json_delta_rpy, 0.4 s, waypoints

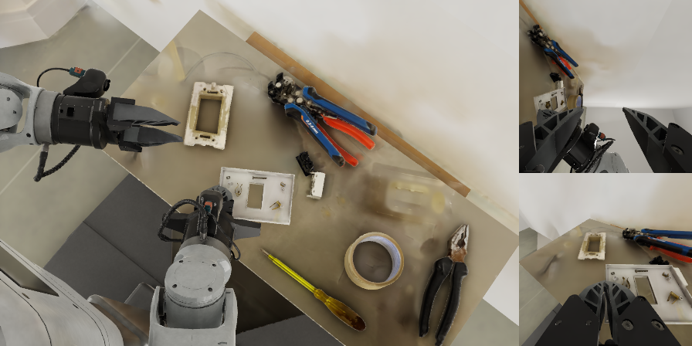R 276 23 68, 63 42 -65, 54 -84 -2, 2. L 282 102 227, 56 -83 -6, 3 -6 100, 64. Camera 133 -180 1105, 20 16 -97, 63 -78 0

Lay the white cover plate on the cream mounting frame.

{"right": {"position": {"x": 52.1, "y": -145.8, "z": 24.0}, "rotation": {"roll": -0.8, "pitch": 2.9, "yaw": -28.1}, "grip": 0.00}, "left": {"position": {"x": 17.2, "y": -40.1, "z": -10.3}, "rotation": {"roll": 5.0, "pitch": 2.6, "yaw": -4.1}, "grip": 0.80}}
